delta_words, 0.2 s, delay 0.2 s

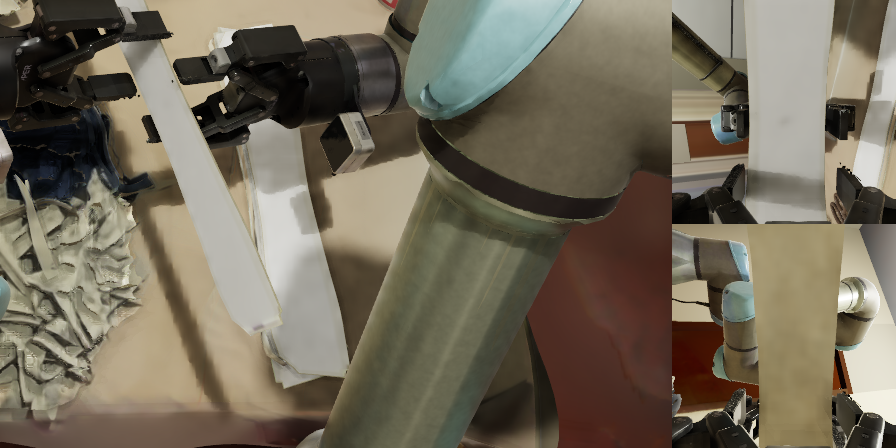R 10 631 387, -87 -26 -42, 23 -97 12, 75. L -13 631 426, 87 27 42, -24 96 -12, 75. Camera 858, 21 89 41, 97 -23 0

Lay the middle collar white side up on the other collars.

R right 12 up 9 away 5 tipright 1 open 12 L up 2 tipaway 0 close 9
